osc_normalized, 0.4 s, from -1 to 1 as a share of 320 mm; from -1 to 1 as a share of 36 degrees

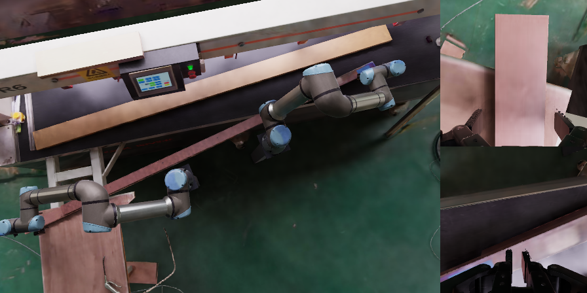R 148 -923 102, 25 1 -97, 35 93 10, 14. L 89 1131 18, 0 0 -100, 100 5 0, 88. Camera -140 110 1701, 14 -6 -99, -38 -92 0

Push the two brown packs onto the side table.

[0.026, -0.221, -0.008, 0.109, 0.121, -0.496, 0.67, 0.000, 0.000, 0.000, 0.000, 0.000, 0.000, -1.00]
